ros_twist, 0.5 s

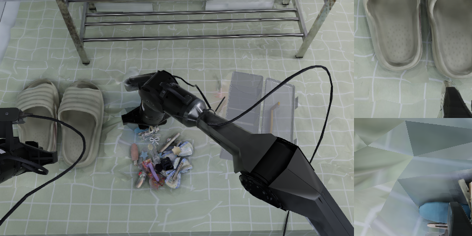R 367 118 22, 13 14 -98, 27 -96 -10, 18. L 237 336 168, 50 0 -86, 2 -100 1, 20. Camera 9 49 761, 45 0 -89, -1 -100 0

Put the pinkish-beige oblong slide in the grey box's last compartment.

right_twist: {linear: {x: 0.000, y: 0.000, z: -0.001}, angular: {x: 0.00, y: 0.00, z: 0.00}}
right_gripper: {position: 0.013}
left_twist: {linear: {x: 0.000, y: 0.000, z: 0.000}, angular: {x: 0.00, y: 0.00, z: 0.00}}
left_gripper: {position: 0.019}
